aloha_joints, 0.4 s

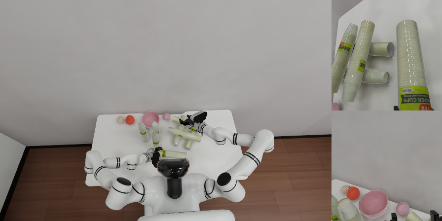R joints 58 50 -153 -116 22 28 91, 464 -105 337, 68 46 -57, 50 -86 -11, 59. L joints -36 -78 161 113 -11 -37 2, 305 70 131, 40 -47 -78, -82 18 -54, 49. Camera -124 31 1406, 52 -1 -85, -5 -100 -2
[-0.636, -1.362, 2.811, 1.977, -0.195, -0.637, 0.039, 0.82, 1.019, 0.867, -2.675, -2.028, 0.381, 0.491, 1.590, 0.98]

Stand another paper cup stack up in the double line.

[-0.331, -1.243, 2.761, 2.060, 0.150, -0.537, 0.250, 0.71, 1.077, 0.768, -2.807, -1.918, 0.465, 0.246, 1.493, 1.00]
